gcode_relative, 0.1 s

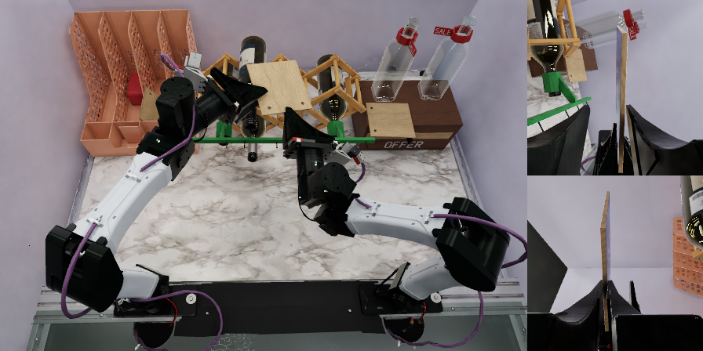R 323 -24 333, 98 2 20, 19 28 -94, 4. L 363 50 350, 72 -69 -6, -18 -27 95, 35. Camera -170 42 941, 49 -1 -87, -1 -100 0

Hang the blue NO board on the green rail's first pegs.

T1 G91 G1 X0.0 Y0.0 Z0.0 A0.0 B0.0 C0.0 S0.0
T2 G91 G1 X0.6 Y-0.6 Z-1.0 A-0.1 B0.0 C0.1 S33.7
